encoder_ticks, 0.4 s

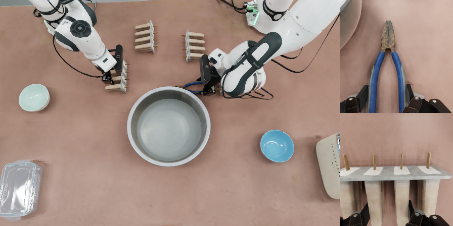R joints -13 13 46 -158 -28 167 -30, 288 -266 31, 1 5 -100, 100 1 1, 61. L joints -3 40 -26 -121 136 195 -71, 351 153 13, 1 -50 -87, -100 -3 1, 65. Camera 830 29 1042, -32 -2 -95, 2 100 -3
1905,2190,2572,249,1729,3943,1711,61,2017,2501,1753,668,3597,4267,1246,65

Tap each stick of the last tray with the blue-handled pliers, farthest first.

1915,2198,2558,251,1717,3948,1721,21,2005,2438,1740,646,3585,4269,1226,54
